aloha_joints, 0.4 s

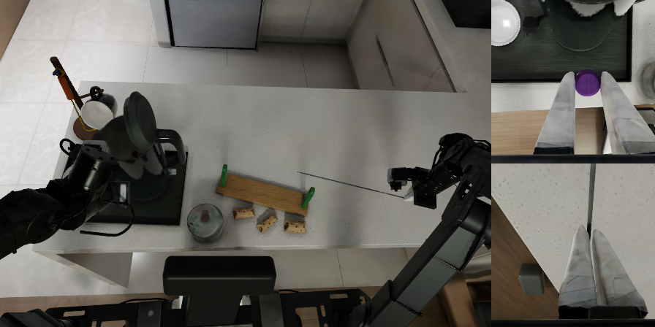R joints -32 127 -89 47 0 -108, 326 -539 99, 7 -3 -100, 97 -25 7, 3. L joints -32 86 -55 26 16 -24, 281 222 240, 59 -3 -81, -3 -100 1, 21. Camera -5 -3 871, 48 -9 -87, -2 -100 9
[-0.563, 1.492, -0.964, 0.449, 0.288, -0.427, 0.21, -0.567, 2.209, -1.548, 0.820, 0.007, -1.889, 0.03]

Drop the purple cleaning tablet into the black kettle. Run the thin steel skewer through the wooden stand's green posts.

[-0.391, 1.491, -1.120, 0.489, 0.155, -0.216, 0.10, -0.713, 2.198, -1.566, 0.814, 0.037, -2.023, 0.00]
